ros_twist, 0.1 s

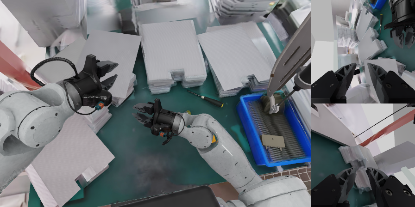R 369 16 147, 53 82 -20, 53 -13 84, 29. L 422 53 342, 62 -61 -49, -40 29 -87, 30. Camera 97 0 790, 40 -9 -91, -21 -98 0

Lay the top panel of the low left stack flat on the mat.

right_twist: {linear: {x: -0.109, y: 0.180, z: -0.055}, angular: {x: -0.40, y: -0.47, z: 0.56}}
right_gripper: {position: 0.030}
left_twist: {linear: {x: 0.000, y: 0.000, z: 0.000}, angular: {x: 0.00, y: 0.00, z: 0.00}}
left_gripper: {position: 0.030}
